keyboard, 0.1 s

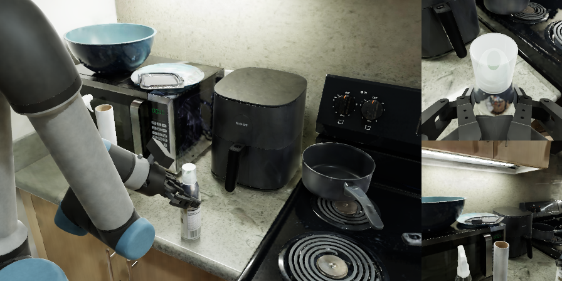R -52 581 772, 68 64 34, 45 0 -89, 49. Camera 648, 0 48 88, 100 0 0

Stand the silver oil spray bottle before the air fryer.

> r1 x40
